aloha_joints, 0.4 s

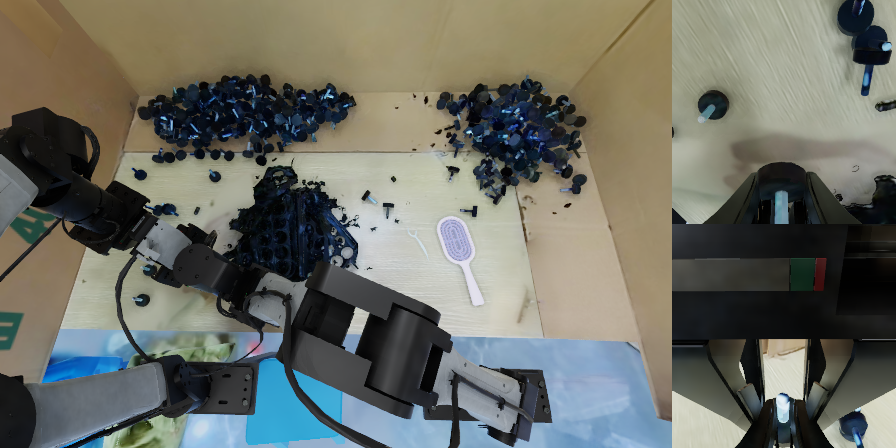R joints 68 138 79 54 5 0, 245 335 100, 44 89 -9, 90 -44 1, 10. L joints 21 90 64 -63 -1 -42, 252 349 97, 2 2 -100, 89 -45 1, 23. Camera 91 1 607, 34 2 -94, 2 -100 -1
[0.367, 1.566, 1.122, -1.105, -0.014, -0.737, 0.23, 1.193, 2.405, 1.370, 0.948, 0.079, -0.001, 0.10]

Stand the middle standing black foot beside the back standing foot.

[0.366, 1.571, 1.126, -1.115, -0.017, -0.737, 0.00, 1.196, 2.341, 1.245, 1.014, 0.088, 0.000, 0.09]
